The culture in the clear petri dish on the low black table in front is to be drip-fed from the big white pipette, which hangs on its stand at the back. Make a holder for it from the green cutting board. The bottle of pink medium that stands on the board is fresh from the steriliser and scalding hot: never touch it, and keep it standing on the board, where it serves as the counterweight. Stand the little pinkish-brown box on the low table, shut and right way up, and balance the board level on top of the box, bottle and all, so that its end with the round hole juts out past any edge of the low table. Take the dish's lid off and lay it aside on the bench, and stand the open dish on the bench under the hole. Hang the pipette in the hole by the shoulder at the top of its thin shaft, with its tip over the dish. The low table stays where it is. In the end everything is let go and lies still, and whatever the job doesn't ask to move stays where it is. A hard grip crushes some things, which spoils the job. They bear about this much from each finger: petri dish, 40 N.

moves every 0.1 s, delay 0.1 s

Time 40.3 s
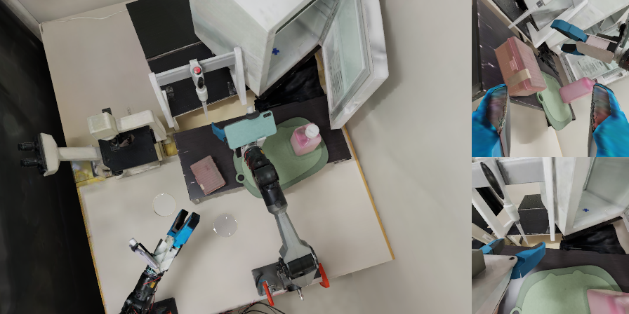C579 R492816345471556577594504532103 L462821270545507589543411486086

R471471500516490504485 L568512490474512479492
R475476501513492503485 L556511493478509483492
R480480501511494502489 L547509494481506486500
R487486500507496502495 L535506495485504489500
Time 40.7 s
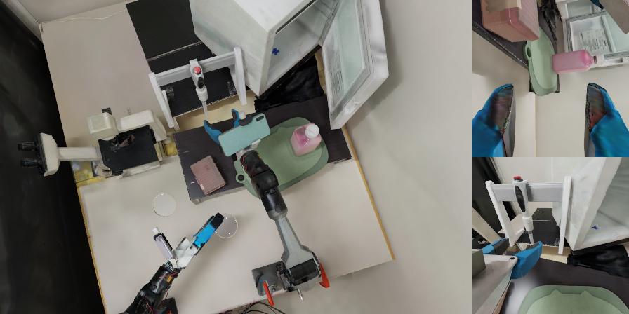C579 R483808346460542581590502543081 L483826267558519579524403506075

R493491499504498501500 L527503497488503491500
R497494499 L517501498492502494500
R499494499 L510498499495501496500
R499495499 L506497498498501498500
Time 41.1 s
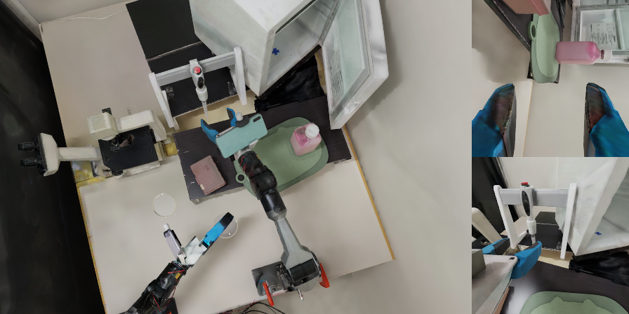C579 R481807346458539582589500545079 L490828266561524576517403517074

R499495499 L504496499
R499495499 L504497499
R499497500 L504497499
L503497499
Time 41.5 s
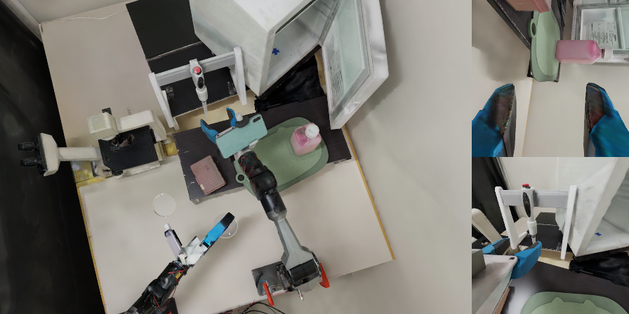C579 R480806346458538582589500546079 L491828266562524575516403517074

L502498500
hold
hold
hold
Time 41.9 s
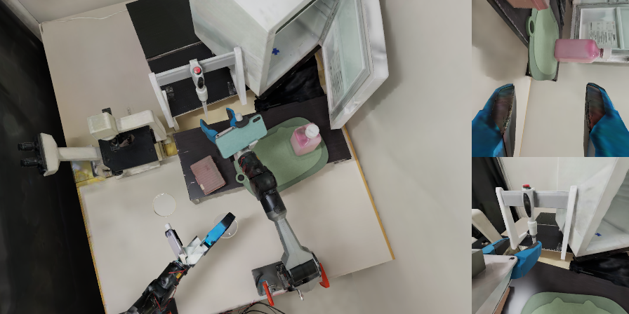C579 R480806346458538582589500546079 L491827266562524575515403518074

hold
R489503520499502500491
R479506540498503499491
R475510550497503499485
R476520548495503497489
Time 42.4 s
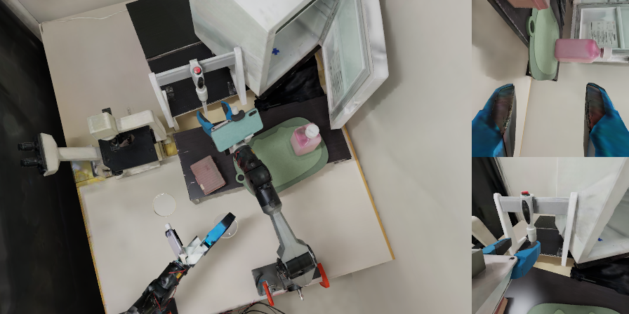C579 R476803354459536584590501544068 L491827266562524575515403518074

R482523538495502497494
R486520530496501498500
R491516522497500498491
R494513518497500498491
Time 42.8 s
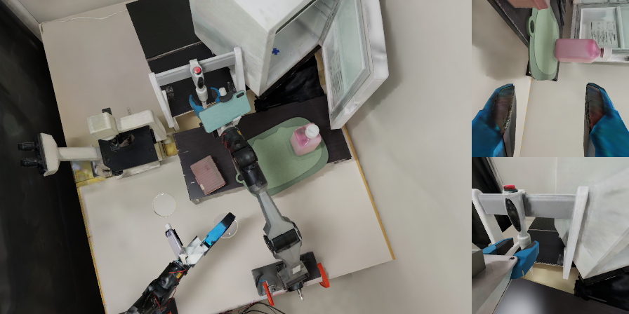C579 R469808366461539583591501542058 L491827266562524575515403518074

R497511510497500498482
R500511505497500499482
R501511501497500499482
R501510501498500499482
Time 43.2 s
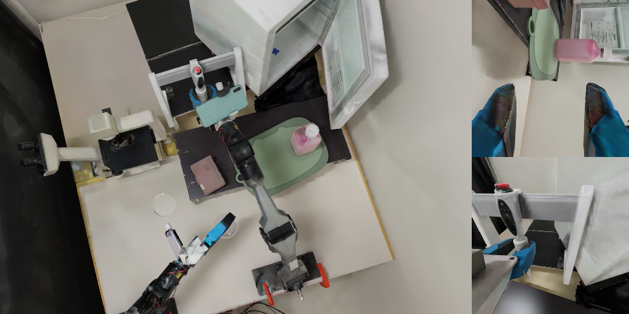C579 R467808370461539583591501542035 L491827266562524575515403518074

R501510501498500499482
R501510501498500499491
R501504501498500499491
R500499500498500499491
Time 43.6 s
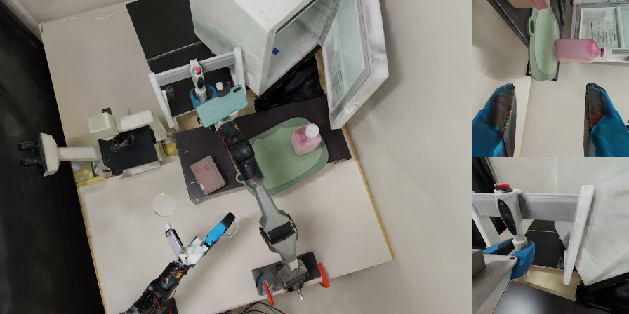C579 R467808370461539583591501542033 L491827266562524575515403518074

R500494500
R500489500
R500485501
R500481502
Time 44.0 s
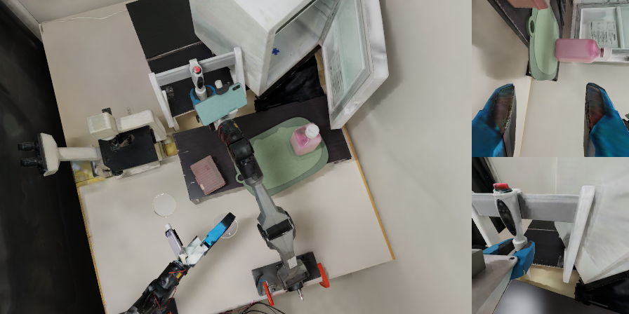C579 R468808369462543582591500542033 L491827266562524575515403518074

R500482502
R500484501503500501490
R500487501503500501490
R500487501503500501490
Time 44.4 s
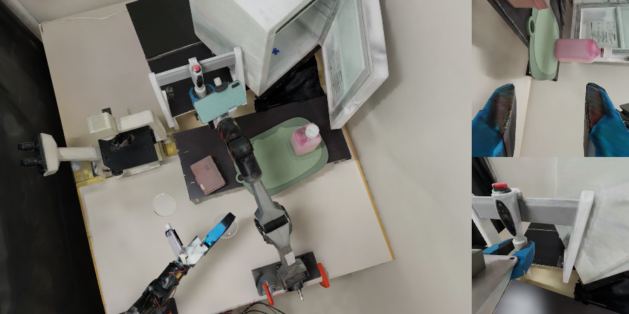C579 R467807370462544581591500542033 L491827266562524575515403518074

R500488501503500501490
R500488501503500502490
R500489501503500501490
R500489501
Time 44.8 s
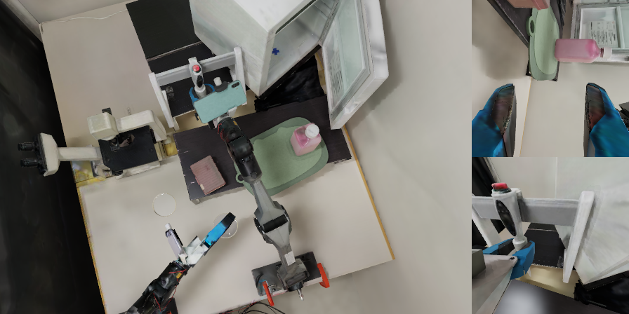C579 R467806370462544581591500542033 L491827266562524575515403518074

R500490500
R500492500
R501495500
R501497500
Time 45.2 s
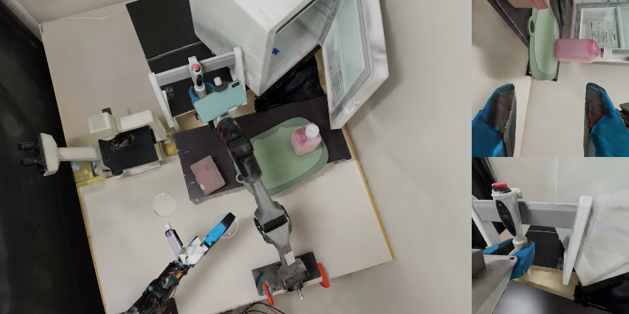C579 R467805370461542582591500543033 L491827266562524575515403518074

hold
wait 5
R503493489501500501490
R506487478503500502490
R507478472505500503490
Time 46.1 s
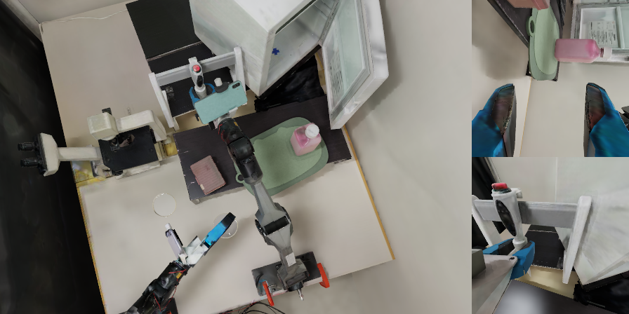C579 R468804368461543582590500543033 L491827266562524575515403518074

R507468471507500504490
R503458472508498504490
R501453473507497504490
R494454468506494504490
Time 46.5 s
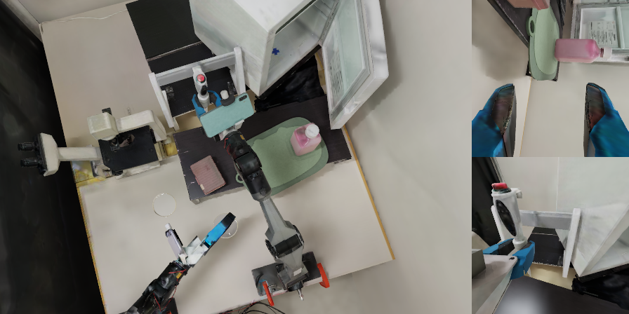C579 R471793359460535584590500543033 L491827266562524575515403518074

R487457460504491503490
R478464450502489502490
R472468445501487501490
R467475442500486501490
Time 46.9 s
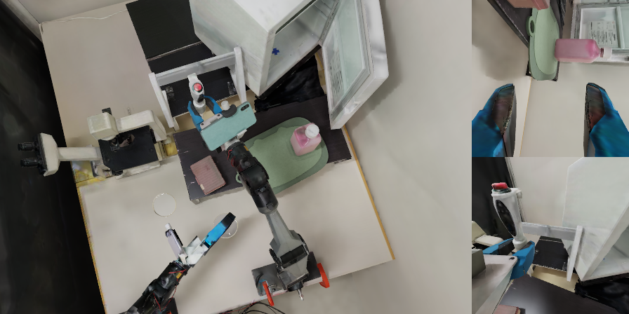C579 R468777346451529583586500551033 L491827266562524575515403518074

R465479442499486500490
R461486442499486500490
R459491443499485500490
R457495444499485500490 L520505503502498498495
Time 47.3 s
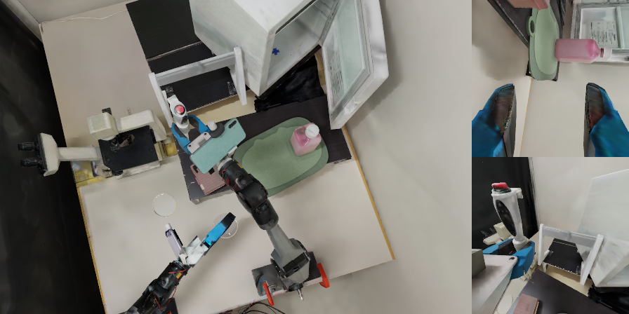C579 R456768328439527574577500563033 L491827266562524575515403518074

R455499445499486500490 L540510507504496497495
R454502446498486500490 L553512511506494496495
R455504447498486499490 L553509515507493495500
R456505448498487499490 L553506518507492495500
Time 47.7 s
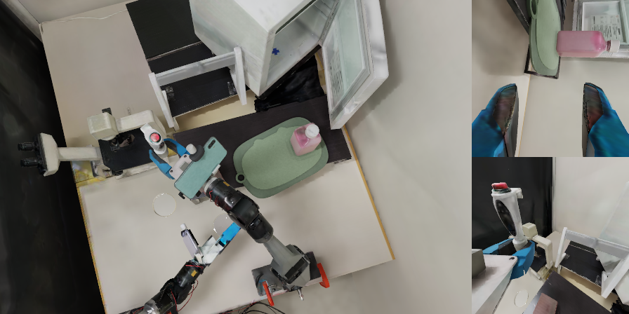C579 R441765309426526563565501576033 L505833267561521576513402516068

R456503448499487499490 L553505519507493495500
R457503452499488500490 L552506522507493495500
R458505456499489499490 L551508525506493496500
R463509465498491498490 L546507525505493497500
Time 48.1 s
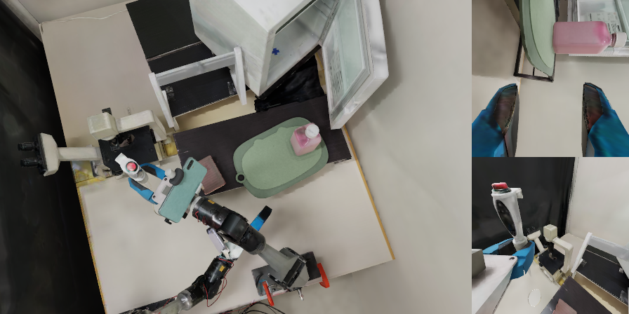C579 R428762290417524551553500585033 L524837274556513581508401511068

R467511472498492498490 L541506525504494497500
R474513480498494498490 L532503521504495498500
R478512485498496498490 L525502517503496498500
R485511492498498498490 L519501512503497499500
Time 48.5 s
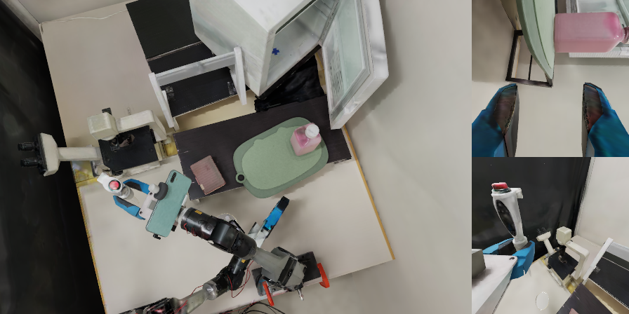C579 R420762280413524543545500590033 L538842282552509585505400508068

R489511498 L516499509502497499500
R493511502 L509498504502498500500
R494512503 L504496501
R494512503498500498490 L500496498
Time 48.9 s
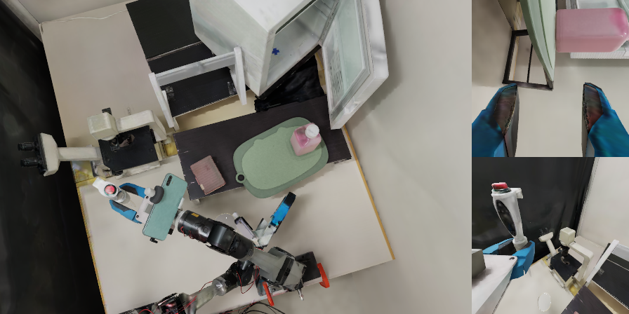C579 R418762278412524542543500590033 L543843286550508586505400507068

R493512503498500498490 L500495498
R494511503 L500495498
R496509502 L500495498
R498504500 L500495498
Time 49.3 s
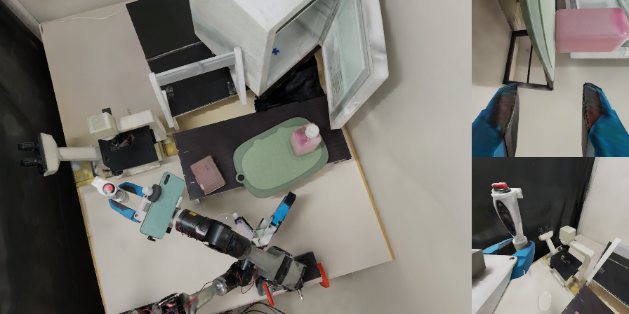C579 R416764279413526542543501590033 L543843286550508586505400506068

L500496499
L500497499
L499498500
L499498500
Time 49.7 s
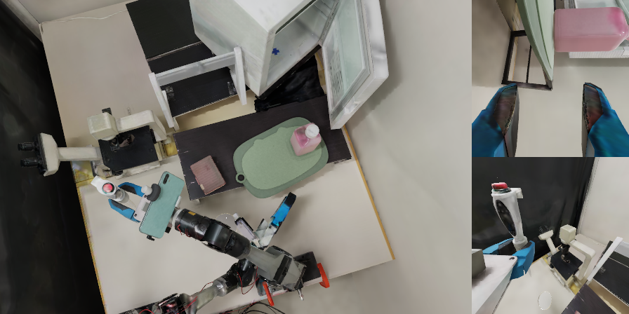C579 R416765279413526542543501590033 L543843285550507587505400505068

hold
L497499515501498499486
L493499529502497499486
L492499536502496499486
R501498501 L489504538502496499492
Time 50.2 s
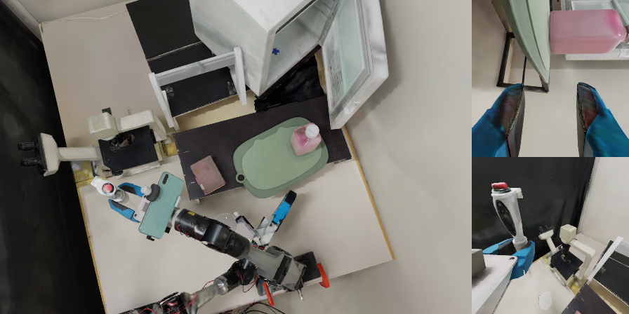C579 R416765279413527541543501590033 L543841289548505587503400504053

R501498501 L493506530501498500460
R501498501 L496508522500499500460
R501498500 L499503514500500500467
L500495508501500499487
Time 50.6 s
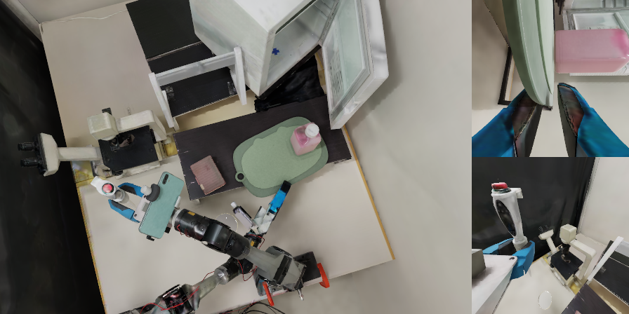C579 R416765279413527541543501590033 L540844298545505589504400504010

L499491506502500499495
L498491506502500499495
L498486506505500497495
L498482505507500496495
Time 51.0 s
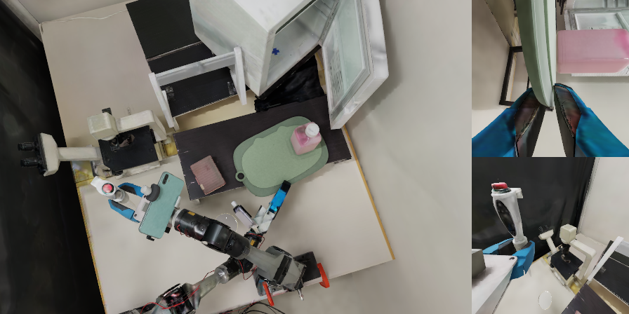C579 R416765279413527541543501590033 L540845298546505589504400504006

L498474504510500494495
L498467503512499494495
L497458503512499494495
L496449502511499494495
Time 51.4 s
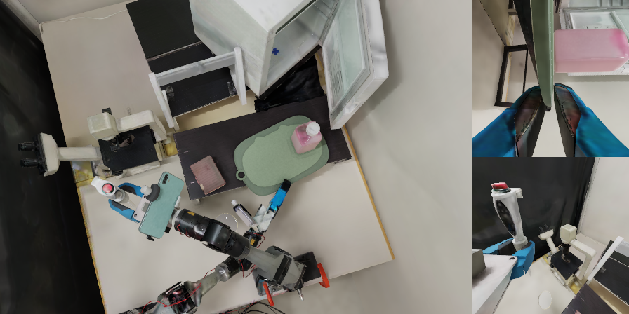C579 R416766279413527541543501590033 L541845299546501589502400500006

L494440501511499494495
L493431501511498493495
L491422500511498493495
L489414500510498493495
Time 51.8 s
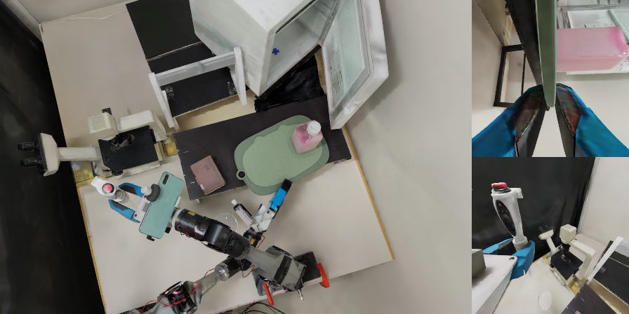C579 R416765278413526541543501590033 L541843299547500588503400499006

L487411500510498492495
L485409501511497491495
L485414502512497490495
L486419502513496489495
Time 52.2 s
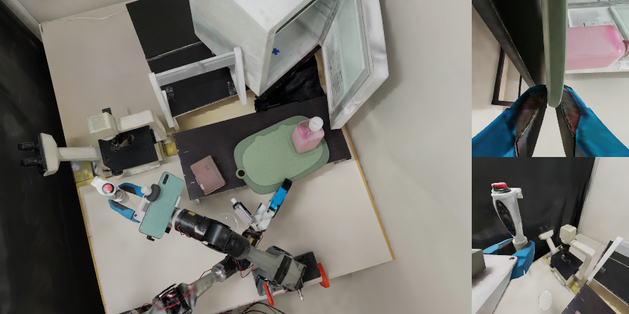C579 R416765278413526541543501590033 L541839299548504587506400502006

L487422502513496489495
L487423502513496489495
L487423502513496489495
L487423502513496489495
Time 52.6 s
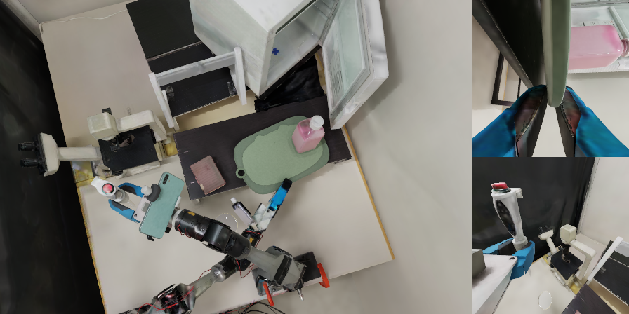C579 R416765278413526541543501590033 L541838299549504587506400502006

L487430502513496490495
L487440503512496491495
L487451503510496493495
L489464503508496494495
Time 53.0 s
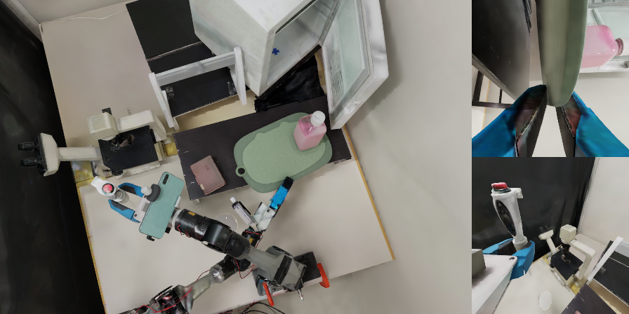C579 R416765278413526541543501590033 L540827299548497587500400497007

L491480503505497497495
L495495502502498499495
L500507501
L504513500
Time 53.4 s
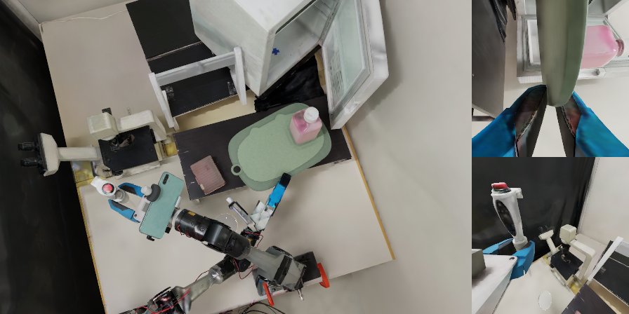C579 R416765278413526541543501590033 L537816300544488589495401489007

L505513499498501502495
L504513500498501502495
L504511500
L503508499
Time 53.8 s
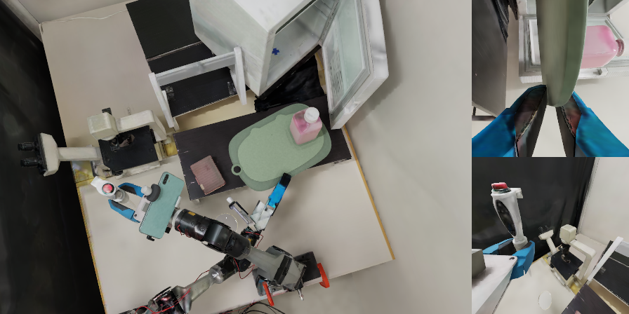C579 R416765278413526541543501590033 L538818300545489589496401490007

L501503499
hold
L498497500
L498496500
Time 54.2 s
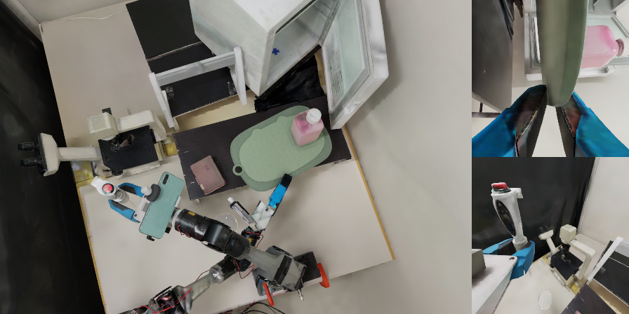C579 R416765278413526541543501590033 L538820300546491588497400491007

L498497500
L498497500
L498497500
L499497500
L499496500
L499496500
L499497500
L500498500
hold
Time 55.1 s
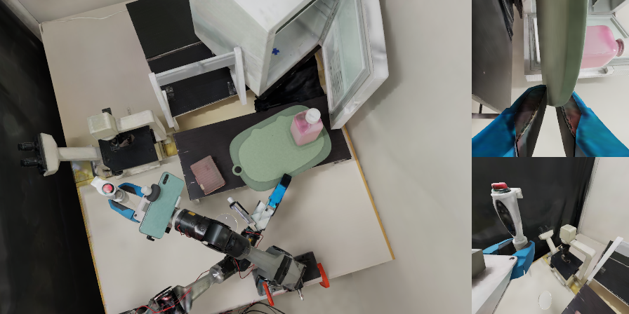C579 R416765278413526541543501590033 L538820300545490589497400491007

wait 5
L491499496
L481499492
L469499489
L462499488
L456499487501501500495
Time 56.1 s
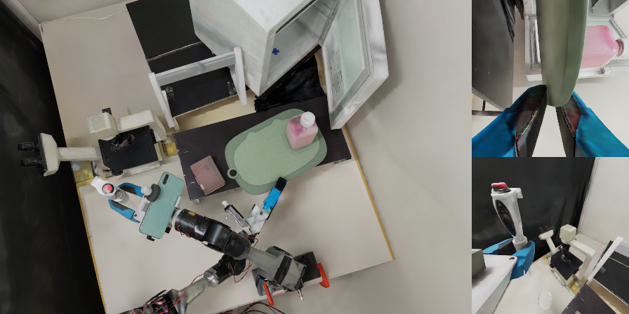C579 R416765278413526541543501590033 L533820296546491588497400492007

L450498488
L447498488
L446498487500499499495
L446498487
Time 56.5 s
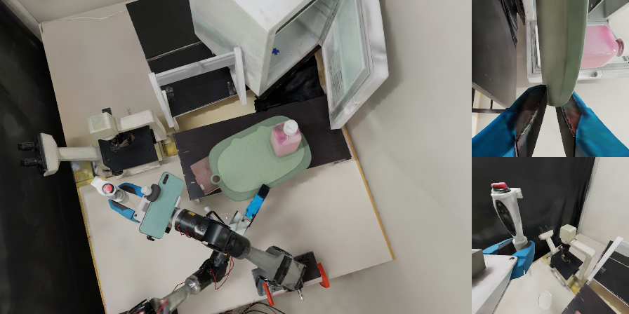C579 R416765278413526541543501590033 L518819290548492587497400492007

L446499486500499500495
L446500487
L446501487500500500495
L446502487
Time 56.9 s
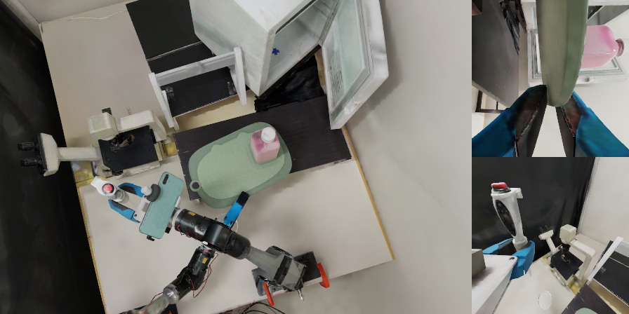C579 R416765278413526541543501590033 L502817284549492587497400493007

L447503487
L449505487500499499495
L449507488
L453507489499499498495
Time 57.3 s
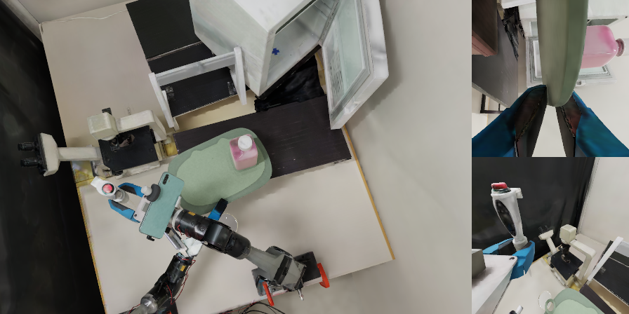C579 R416765278413526541543501590033 L485815278550491586497400491007

L455507491
L463506494
L468505496499499498495
L473505500499498498495
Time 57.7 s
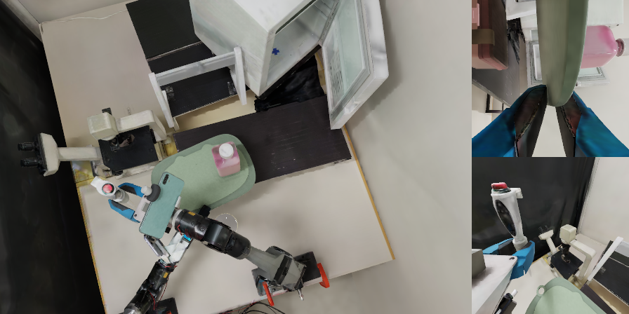C579 R416765278413526541543501590033 L472815274550490586497401490007

L478505501499498497495
L484504504498497497495
L487503507498497496495
L488501509498496496495
